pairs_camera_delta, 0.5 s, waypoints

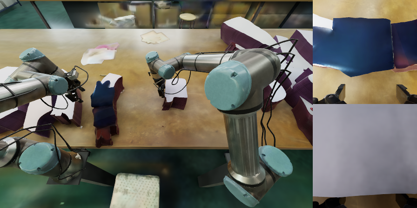R 56 -83 945, 26 59 76, -11 80 -59, 86. L -455 -47 790, 25 53 81, 20 79 -58, 87. Camera 763, 0 -59 -81

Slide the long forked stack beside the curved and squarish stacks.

R: position x=+173 y=+50 z=-38 rotation rx=+0.4 ry=+5.5 rz=+7.7 grip=-1 | L: position x=+0 y=+0 z=+0 grip=+1
